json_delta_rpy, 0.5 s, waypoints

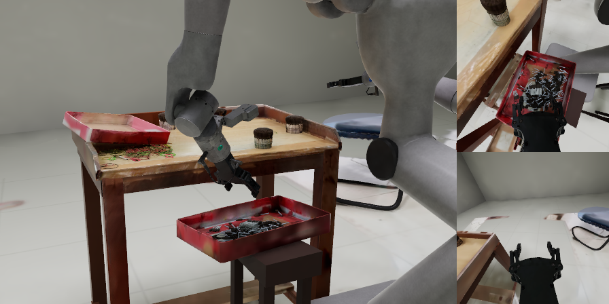R 569 -208 120, 95 17 -25, 17 -99 -4, 70. L 98 399 -38, 31 -54 -78, -87 -49 -1, 70. Camera -901 875 348, 88 -39 -26, -40 -91 0

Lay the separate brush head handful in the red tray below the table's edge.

{"left": {"position": {"x": -3.7, "y": 3.8, "z": 9.0}, "rotation": {"roll": 0.0, "pitch": 0.2, "yaw": 0.0}}}
